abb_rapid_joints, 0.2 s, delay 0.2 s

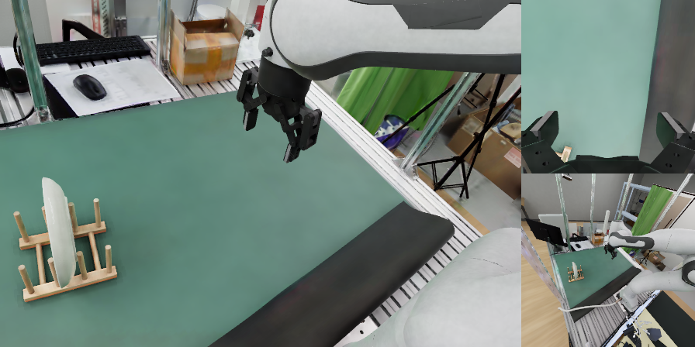R joints 5 -32 6 -146 1 112 45, 356 69 339, -3 -6 -100, -98 -18 4, 85. Camera 34 414 718, 49 -53 -69, -55 -80 23
MoveAbsJ [5.4,-32.4,6.4,-146.5,0.6,111.8,45.0], vmax, fine, tool0;
g_MoveTo 84.9;

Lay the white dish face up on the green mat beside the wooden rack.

MoveAbsJ [9.1,-17.2,12.2,-133.3,-3.1,105.9,42.8], vmax, fine, tool0;
